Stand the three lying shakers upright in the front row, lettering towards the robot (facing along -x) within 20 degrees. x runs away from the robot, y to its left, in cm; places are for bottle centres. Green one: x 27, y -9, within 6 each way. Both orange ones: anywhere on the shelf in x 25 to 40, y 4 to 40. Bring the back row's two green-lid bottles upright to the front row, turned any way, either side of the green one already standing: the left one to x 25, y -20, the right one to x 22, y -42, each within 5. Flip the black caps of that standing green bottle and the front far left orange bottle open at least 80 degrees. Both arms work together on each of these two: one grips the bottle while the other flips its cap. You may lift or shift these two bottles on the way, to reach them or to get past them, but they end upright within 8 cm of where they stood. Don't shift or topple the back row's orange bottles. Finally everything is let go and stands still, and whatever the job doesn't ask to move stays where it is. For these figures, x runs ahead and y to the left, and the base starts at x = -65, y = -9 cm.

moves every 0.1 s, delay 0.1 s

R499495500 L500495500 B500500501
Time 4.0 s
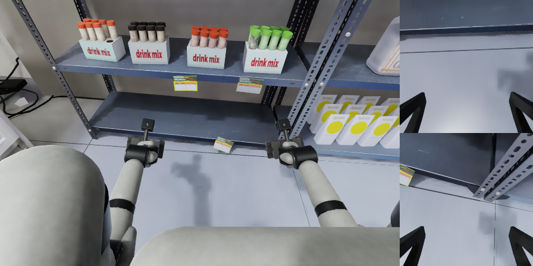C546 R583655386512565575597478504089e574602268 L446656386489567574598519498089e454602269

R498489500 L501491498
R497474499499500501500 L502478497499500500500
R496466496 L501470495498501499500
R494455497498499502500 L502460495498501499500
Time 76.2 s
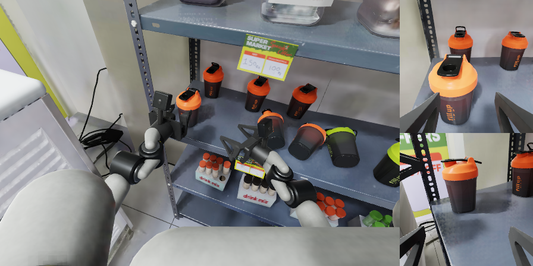C546 R523613366429497570569509571088e576608244 L488597373543506590590501457058e439599247

R483498518502494498500
R484499518502494498500 Le494494503
R479502523501492496500 Le493494503
R477502527501492496500
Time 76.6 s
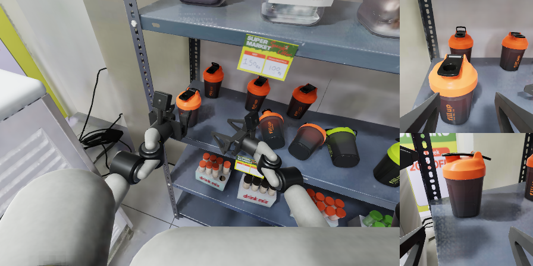C546 R516617374423501563563506577088e574608255 L488597373543506590590501457058e438598248

R486494517502495499500
R488495513502496499500
R487501512501495498500
R487501514500495498500
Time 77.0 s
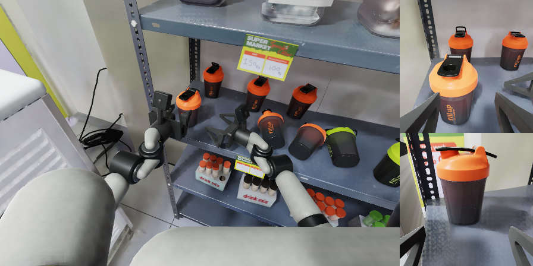C546 R511619380419503559559504581088e572606265 L488597373543506590590501457058e437598248

R488495513501496498500
R489495509502496499500
R490497506501496499500
R494498504
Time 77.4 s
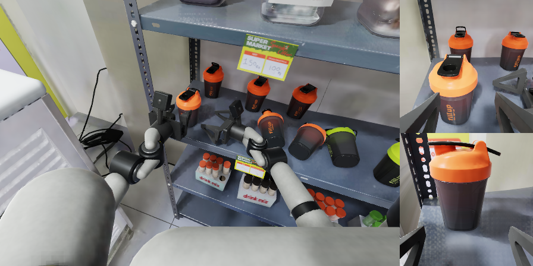C546 R508619385417504556556502583088e570604271 L488597373543506590590501457058e437598248

R494497504
R492498504501497499500
R492499505500497499500 Le496496502
R492496506501497499500 Le496495502
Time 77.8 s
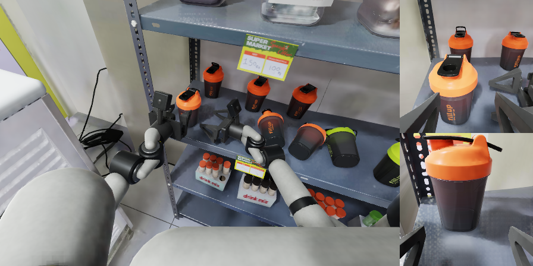C546 R507619387416506554554501584088e569603273 L488597372543506590590501457058e437598248

R493496503
R495496500
R496497499
R496497499
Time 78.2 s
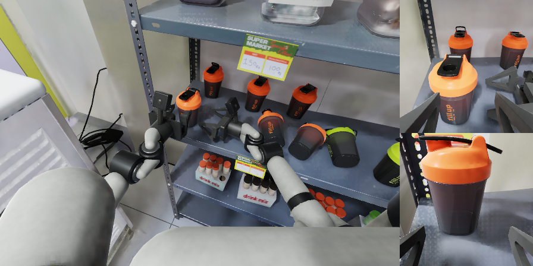C546 R506619388416506554554500584088e569602275 L488597372543506590590501456058e436597248

R496497499
R496497499
R497497499
R499498500
hold
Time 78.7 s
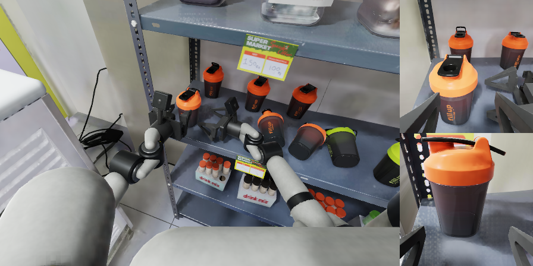C546 R505619387415505553553500585089e569602275 L488597373543506590590501457058e436597248

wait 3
R498498501
R495498501
R489497503
R485497504499500501500
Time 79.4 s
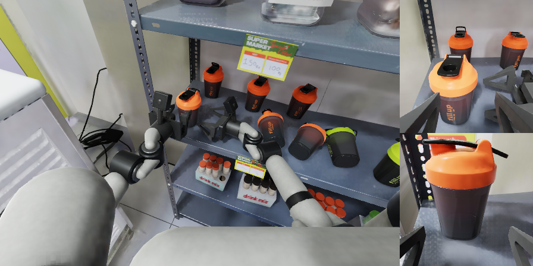C546 R503618388415505552552500586089e567601276 L488597373543506590590501457058e436597248

R481496508
R480495511
R479496513
R480496514
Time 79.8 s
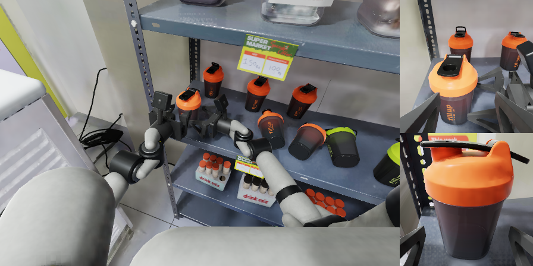C546 R495618391414505551551501586089e562600280 L488597373543506590590501457058e436597248

R484497512
R487497510
R492498507
R497498505
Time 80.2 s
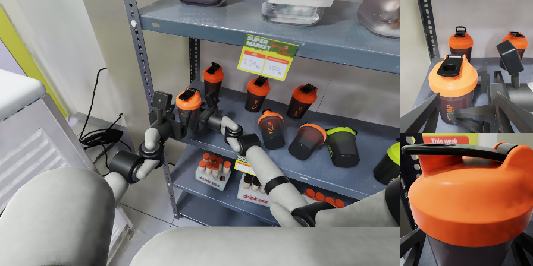C546 R489618394414505551551501586089e558597285 L488597373543506590590501457058e436597249

R501498504500502500474
R502499503500501500474
R502500502500501500486
R502500501500501500486
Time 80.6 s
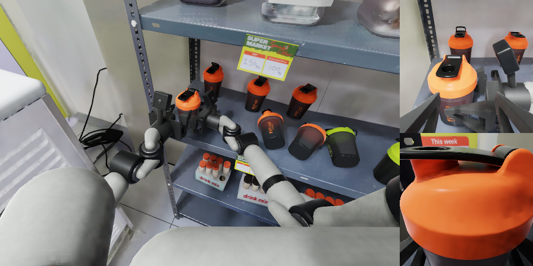C546 R488617394414505551551501586077e557597285 L488597373543506590590501457058e436597249

R502500501500501500486
R502498500
R502497500
R506494497
R510493494
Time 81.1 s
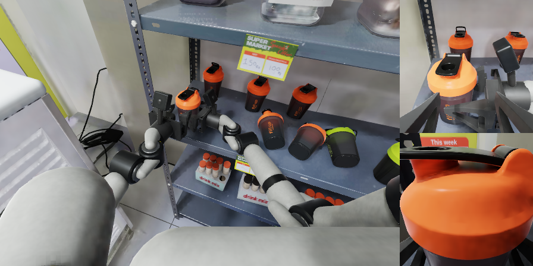C546 R489616395414505552552500586077e558597285 L488597373543506590590501457058e436597248

R511497491
R509503491
R507504492
R505501494
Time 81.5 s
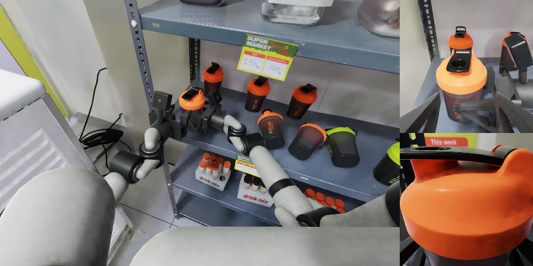C546 R493615392415505552552500585077e561599282 L488597373543506590590501457058e436597248

R504501495
R504503495
R504504495
R503503496
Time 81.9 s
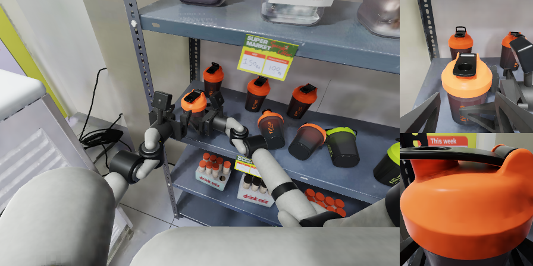C546 R494617390415506552552500585077e562600280 L488597373543506590590501457058e436597248

R501501498
hold
hold
hold
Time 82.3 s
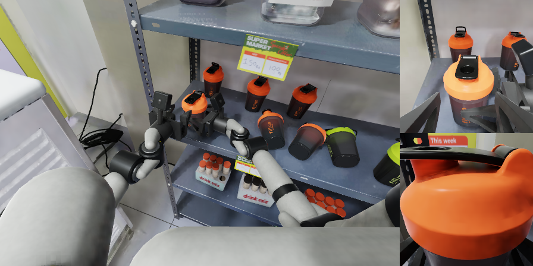C546 R494617390415505552552500585077e562600280 L488597373543506590590501457058e436597249

hold
L501499503500501500500
L502499506500503500500
L505497511500506500500
L508496515500508500500
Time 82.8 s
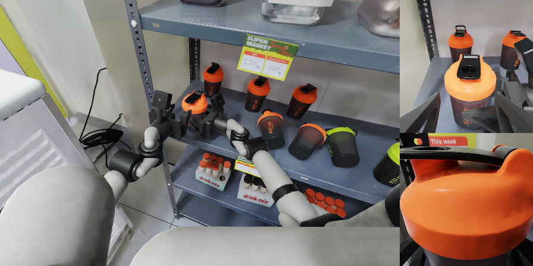C546 R494617390415505552552500585077e562600280 L488598375547507588588501453058e436596251

L509496518500506500500
L511495519501504499500
L512496517
L510497515
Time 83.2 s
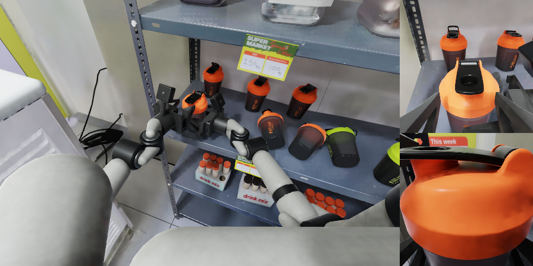C546 R494617390415505552552500585077e562600280 L491598382552508585585500448058e437595258

L508496510
L506496506
L504497502500500500495
L503498501500500500495
